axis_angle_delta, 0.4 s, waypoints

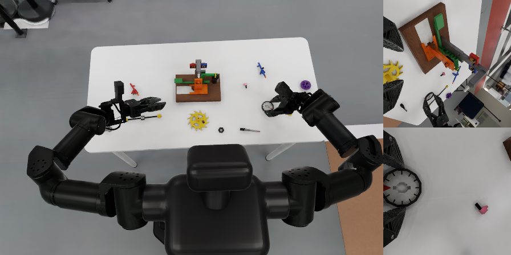R 471 -330 8, 28 41 -87, 83 -56 1, 58. L 449 190 149, 36 -85 -38, -62 -52 58, 44. Camera -24 57 1250, 30 0 -95, -2 -100 -1

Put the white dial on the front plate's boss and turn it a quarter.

right position: 0.0 0.0 0.8; gripper: 1.7
left position: 0.0 0.0 0.0; rotation: 0.42 0.90 0.12 0.1; gripper: 4.5
